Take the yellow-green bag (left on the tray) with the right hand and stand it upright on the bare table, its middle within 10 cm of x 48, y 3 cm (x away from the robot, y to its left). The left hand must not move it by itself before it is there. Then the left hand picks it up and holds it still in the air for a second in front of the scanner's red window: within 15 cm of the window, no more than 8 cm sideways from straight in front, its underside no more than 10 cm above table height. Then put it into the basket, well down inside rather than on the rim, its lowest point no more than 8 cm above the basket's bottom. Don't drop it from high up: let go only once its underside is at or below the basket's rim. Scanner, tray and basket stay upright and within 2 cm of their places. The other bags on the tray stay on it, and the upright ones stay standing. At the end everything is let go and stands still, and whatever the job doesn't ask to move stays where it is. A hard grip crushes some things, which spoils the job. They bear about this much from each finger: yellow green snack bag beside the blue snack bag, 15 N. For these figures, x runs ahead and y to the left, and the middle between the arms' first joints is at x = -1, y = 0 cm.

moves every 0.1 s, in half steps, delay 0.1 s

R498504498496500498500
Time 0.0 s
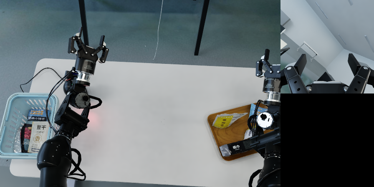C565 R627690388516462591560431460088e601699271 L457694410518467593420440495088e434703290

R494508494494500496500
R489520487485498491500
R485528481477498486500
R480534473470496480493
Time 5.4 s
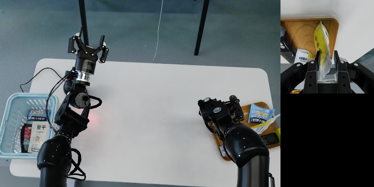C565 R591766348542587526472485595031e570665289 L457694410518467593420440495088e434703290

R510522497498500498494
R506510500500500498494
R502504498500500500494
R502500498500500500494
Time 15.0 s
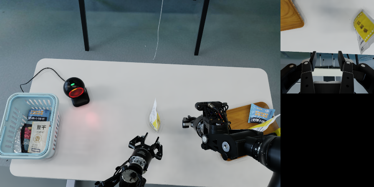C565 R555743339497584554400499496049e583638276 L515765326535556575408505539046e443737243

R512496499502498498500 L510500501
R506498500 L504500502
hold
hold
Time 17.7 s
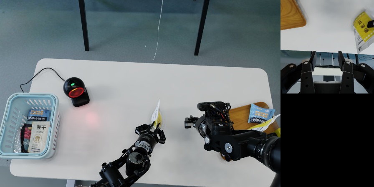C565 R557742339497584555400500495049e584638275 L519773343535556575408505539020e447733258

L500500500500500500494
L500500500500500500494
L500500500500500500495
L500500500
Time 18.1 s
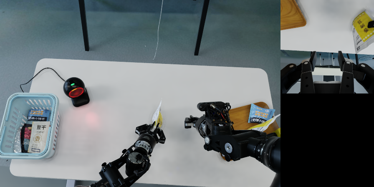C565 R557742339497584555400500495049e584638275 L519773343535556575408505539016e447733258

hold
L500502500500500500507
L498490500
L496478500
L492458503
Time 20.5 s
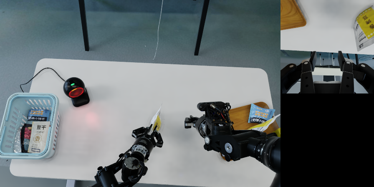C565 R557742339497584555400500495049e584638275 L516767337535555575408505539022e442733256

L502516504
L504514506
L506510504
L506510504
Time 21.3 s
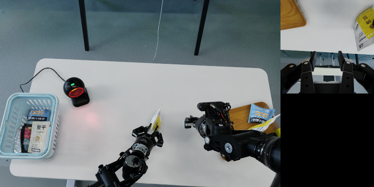C565 R557742339497584555400500495049e584638275 L516771339535556575408505540027e443733258

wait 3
L504504506500500498496
L503508512
L501506510500498500494
L500500504500498500494
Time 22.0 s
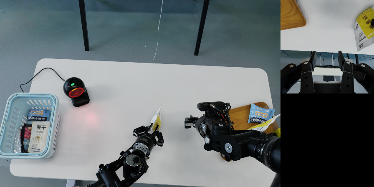C565 R557742339497584555400500495049e584638275 L517772340536556575408505540024e443733258

L500498502500500498494
L498500502500500500494
L498500502500498500494
L498498502500498500494
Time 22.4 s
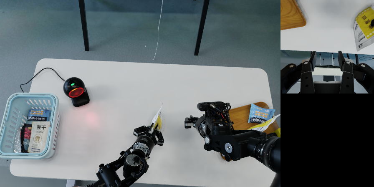C565 R557742339497584555400500495049e584638275 L517773341536556575408506540018e444733258

L498498500500500500495
hold
L500500500500500500507
hold
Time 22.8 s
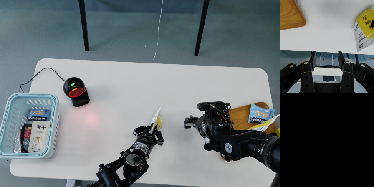C565 R557742339497584555400500495049e584638275 L517772341535556575408505539017e444733258

hold
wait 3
L498490500
L496478500
L492460503
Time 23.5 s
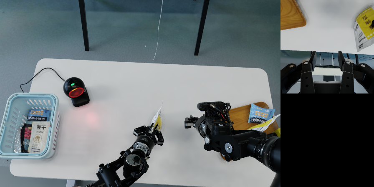C565 R557742339497584555400500495049e584638275 L517771340536556575408506539017e444733258

L488448503
L490452505
L494464504
L496482502
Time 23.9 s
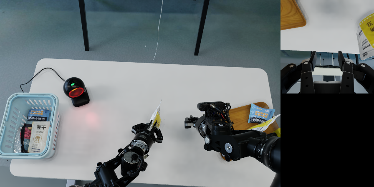C565 R557742339497584555400500495049e584638275 L516763341535556575408506539017e443733259

L498492502
hold
hold
L486496503
L476494504500502502500
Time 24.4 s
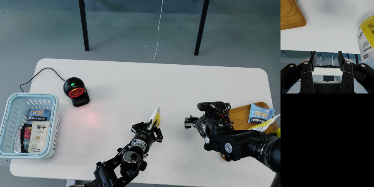C565 R557742339497584555400500495049e584638275 L515761341536556575408506539017e442732259

L454492507498504502500
L436488509496504502500
L449492510
L450492508498502504500e451480514
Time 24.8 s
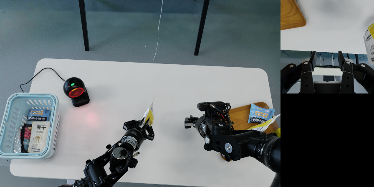C565 R557742339497584555400500495049e584638275 L506759343536557573409505541017e434731260

L440490506496506504500e437472517
L425482518498504506500
L425486516496504506500
L427486513498504506500
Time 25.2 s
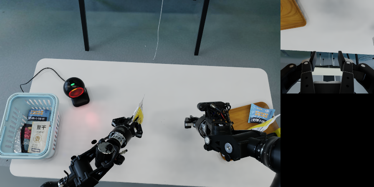C565 R557742339497584555400500495049e584638275 L494757344538561570410505544017e423726261

L427486515498504506500e429448511
L427492513496504504500e427436513
L419490518498504506500
L421492516498504506500
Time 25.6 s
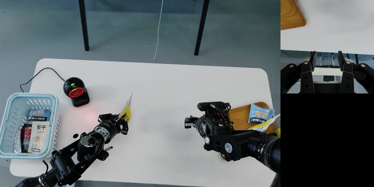C565 R557742339497584555400500495049e584638275 L481755346539563567412504547017e411716263

L423496516498502506500
L421498516496502506500e448428504
L423498514496504506500e450422506
L415494520499504508500
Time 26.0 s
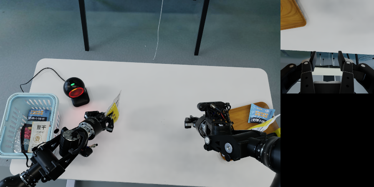C565 R557742339497584555400500495049e584638275 L467754348540566564414504550017e401705262

L419496518498502506500
L427500513498502506500
L455500509e484460501
L463498509498500502500e488462505
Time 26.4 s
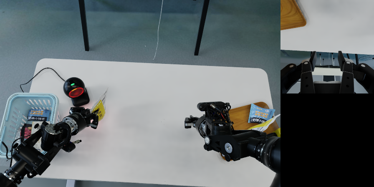C565 R557742339497584555400500495049e584638275 L453754351539568562415501552017e395696261

L463494509498502502500
L461494511
L470500506500502502500
L476500504
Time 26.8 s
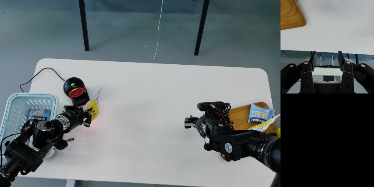C565 R557742339497584555400500495049e584638275 L447753352539570560416501554017e393691261

L478500504498500502500
L486500503e498482506
L488500503e498482506
L484496505
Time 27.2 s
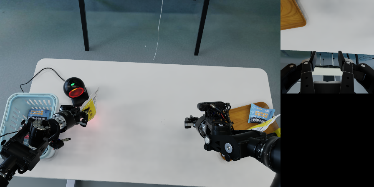C565 R557742339497584555400500495049e584638275 L444754352539571559416501554017e393688261

L482498505500500502500
L486500503
L492500503
L496502500
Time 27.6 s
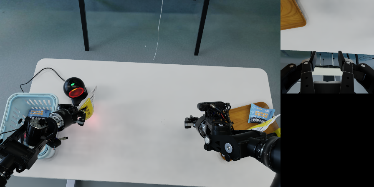C565 R557742339497584555400500495049e584638275 L441753353538571559416501554017e393687262

hold
hold
hold
hold
hold
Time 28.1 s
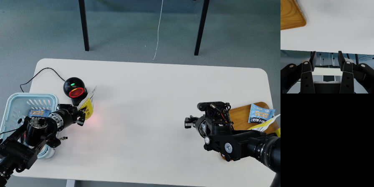C565 R557742339497584555400500495049e584638275 L441753353538571559416500554017e393687262

hold
hold
hold
hold
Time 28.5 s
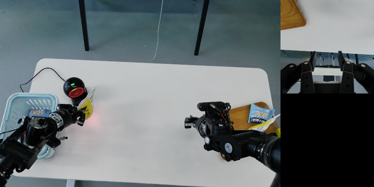C565 R557742339497584555400500495049e584638275 L441753353538571559416500554017e393687262

hold
hold
hold
hold
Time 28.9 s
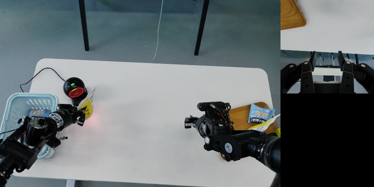C565 R557742339497584555400500495049e584638275 L441753353538571559416500554017e393687262

L494488498
L490478497500496500500
L479452494500488500500
L471434490498484500500
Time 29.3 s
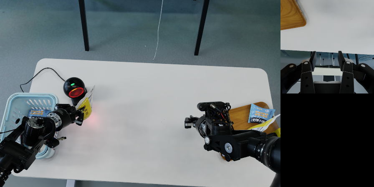C565 R557742339497584555400500495049e584638275 L440750353537571560414501552017e392685260

L461416487498480502500
L455404485500478502500
L449404484500478504500e487426463
L442412480498476504500e491426463
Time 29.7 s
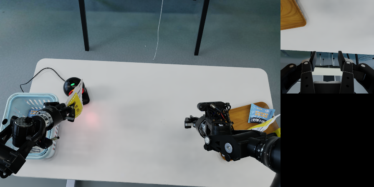C565 R557742339497584555400500495049e584638275 L432734349528572563408503538017e388675254

L437430483502478504500
L434454481502482504500
L442478478498486502500
L442488478498486502500
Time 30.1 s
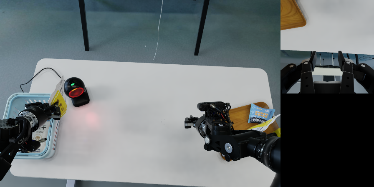C565 R557742339497584555400500495049e584638275 L420723345518573566403501525017e387663246

L436496475498484502500
L430500471498482502500
L430502471498484500500
L430506469496484500500
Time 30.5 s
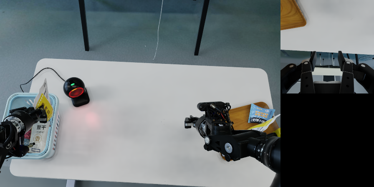C565 R557742339497584555400500495049e584638275 L408721341510573567401501514017e388657240

L432506471496484502500
L438520475494486502500
L440534476492488501500
L461528483494492500500
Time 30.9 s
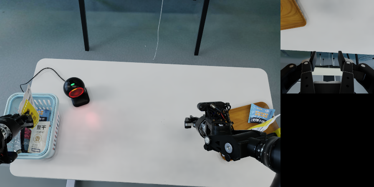C565 R557742339497584555400500495049e584638275 L396723336504575566400500505017e389652236

L471540488492496501500
L475558490490500501500
L481556489490500499500
L487556491490500499500
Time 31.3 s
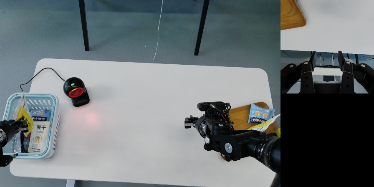C565 R557742339497584555400500495049e584638275 L388732333501579562400500502017e389654238

L483564491488500501500
L489556491488500499500
L492550495492500499500
L492554495492500499500
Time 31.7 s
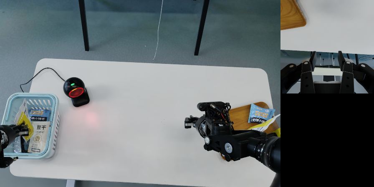C565 R557742339497584555400500495049e584638275 L385743331501583556400500502017e388659241

L496550494494500498500
L502536498
L502522498
L502516498
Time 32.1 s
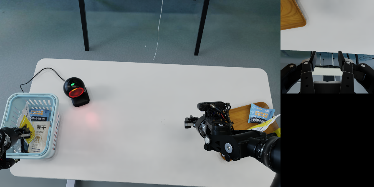C565 R557742339497584555400500495049e584638275 L383752331501585553400500502017e387664244

L502508500498500500529
L502504500498500500529
L500500500500498500519
hold
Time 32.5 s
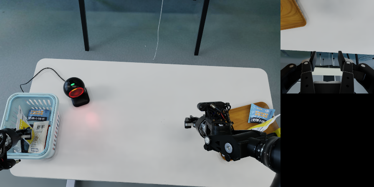C565 R557742339497584555400500495049e584638275 L383753330501585552400500501043e387664245

hold
hold
hold
L500490498504500500500
L500478496508500499500
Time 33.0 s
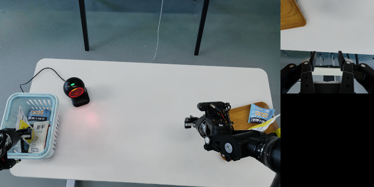C565 R557742339497584555400500495049e584638275 L384753331501585553400500501044e387663244

L499452488518500501500
L499434482526500500500
L499426480528500500500
L501422484530500502500
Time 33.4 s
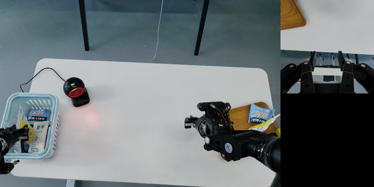C565 R557742339497584555400500495049e584638275 L385742330502575566400501502044e389655239

L511424489528500502500
L518428493526498500500
L516446497520500501500
L508464499514500501500
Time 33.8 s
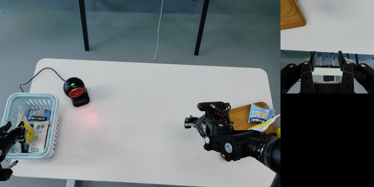C565 R557742339497584555400500495049e584638275 L387728328502561579400501502044e393645233

L504484500508500501500
L502496500
hold
hold
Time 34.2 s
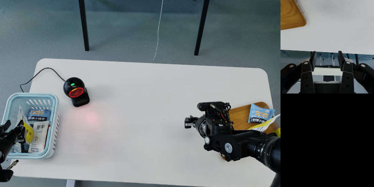C565 R557742339497584555400500495049e584638275 L388724328502556583400500502044e394643232

hold
hold
hold
hold
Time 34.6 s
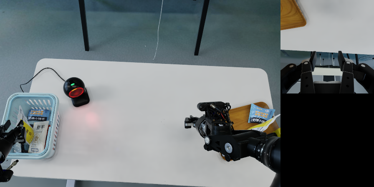C565 R557742339497584555400500495049e584638275 L388724328501556583400500502044e394643232

hold
hold
hold
hold
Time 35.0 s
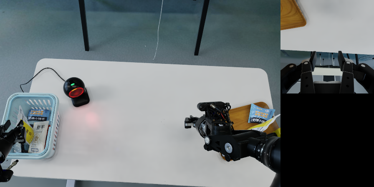C565 R557742339497584555400500495049e584638275 L388724328501556583400500502044e394643232

hold
hold
hold
hold
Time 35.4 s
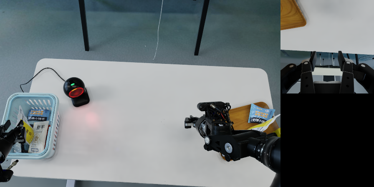C565 R557742339497584555400500495049e584638275 L388724328501556583400500502044e394643232

done
